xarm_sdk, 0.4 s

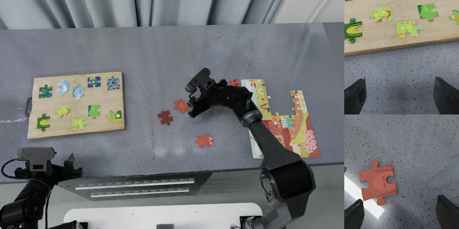R 417 -120 64, 41 39 -82, 71 -70 2, 65. L 207 306 105, 72 0 -69, -2 -100 -3, 69. Camera -1 4 859, 41 -4 -91, -3 -100 3
right.set_servo_cartesian([417.2, -119.7, 64.5, 178.9, -34.4, 45.8])
right.set_gripper_position(530)
left.set_servo_cartesian([206.6, 306.0, 105.4, -177.6, -46.4, -3.0])
left.set_gripper_position(563)

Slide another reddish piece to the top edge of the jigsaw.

right.set_servo_cartesian([406.2, -93.6, 52.0, 182.2, -35.1, 52.1])
right.set_gripper_position(527)
left.set_servo_cartesian([211.5, 307.8, 91.3, -179.1, -42.4, -1.9])
left.set_gripper_position(573)
